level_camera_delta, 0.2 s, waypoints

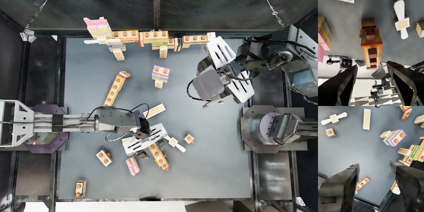R 133 497 122, -33 94 -6, -54 -14 83, 48. L -5 727 -89, 25 87 -43, 88 -2 47, 48. Camera 850, 2 99 11, 100 -2 0

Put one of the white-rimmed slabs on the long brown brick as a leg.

R488519480506485496501 L482483519509513492502
